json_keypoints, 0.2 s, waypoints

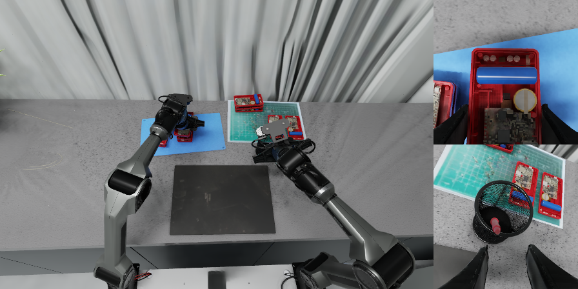R 338 -192 167, 70 -9 -71, 19 -93 30, 31. L 513 125 59, 54 -3 -84, -8 -100 -2, 60. Camera -95 18 821, 56 -2 -83, -1 -100 2
{"right": {"points": [254.3, -181.0, 252.5, 332.9, -168.0, 159.1, 342.6, -215.7, 174.7]}, "left": {"points": [448.6, 128.6, 159.8, 509.7, 85.2, 58.0, 516.4, 164.6, 59.3]}}

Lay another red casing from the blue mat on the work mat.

{"right": {"points": [254.1, -181.2, 252.4, 332.9, -168.6, 159.3, 342.5, -215.1, 174.5]}, "left": {"points": [417.1, 113.5, 181.6, 481.7, 74.8, 82.1, 487.4, 142.8, 82.8]}}
